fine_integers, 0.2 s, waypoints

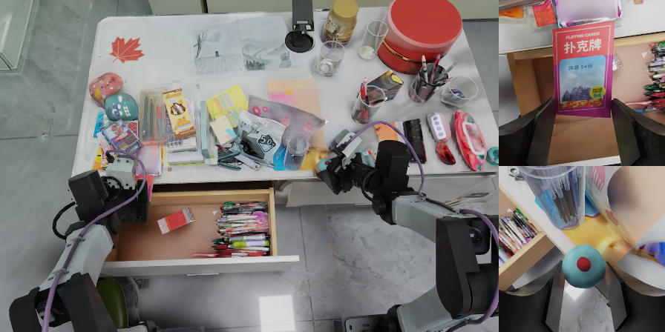R 393 -166 513, 62 63 -47, 71 -70 -1, 43. L 335 323 498, 63 -12 -77, -17 -99 3, 59. Camera 56 51 1362, 39 -2 -92, -6 -100 0
39276,-16601,51332,-22082,-9115,-13242,4319,33526,32277,49779,28732,-2269,10327,5919

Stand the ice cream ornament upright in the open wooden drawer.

39651,-17025,51132,-22443,-8790,-13284,0,31330,32413,50979,29967,4026,11212,1903
